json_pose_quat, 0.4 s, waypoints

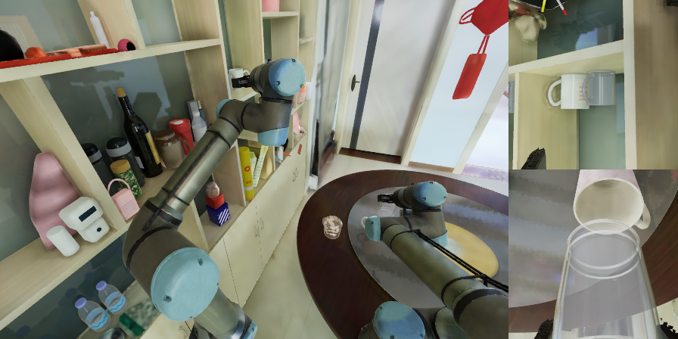R 462 -411 295, 71 -2 -71, 2 100 0, 67. L 431 159 828, 87 46 -17, -47 89 0, 87. Camera -338 -2 977, 82 19 -55, 17 -98 -9
{"right": {"position": [0.462, -0.411, 0.295], "rotation": [0.382, 0.010, 0.924, -0.006], "gripper": 0.067}, "left": {"position": [0.431, 0.159, 0.828], "rotation": [0.624, -0.182, 0.744, 0.156], "gripper": 0.087}}

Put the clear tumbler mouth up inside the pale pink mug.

{"right": {"position": [0.487, -0.403, 0.225], "rotation": [0.382, 0.009, 0.924, -0.006], "gripper": 0.027}, "left": {"gripper": 0.088}}
